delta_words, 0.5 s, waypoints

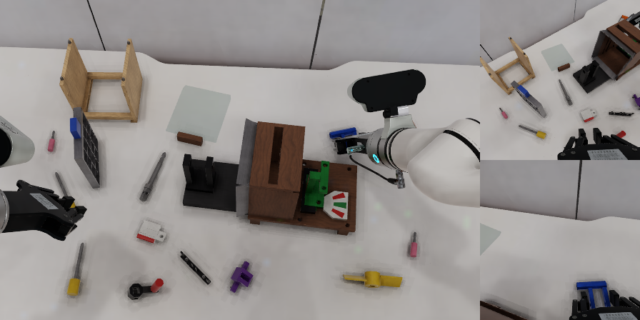R 192 759 427, -11 85 52, 98 -1 22, 38. L -213 599 239, 29 88 38, 79 0 -61, 16. Camera 776, 0 89 46, 100 0 0

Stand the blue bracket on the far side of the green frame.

R right 2 up 1 away 1 tipaway 0 close 23 L right 0 tipaway 0 open 1
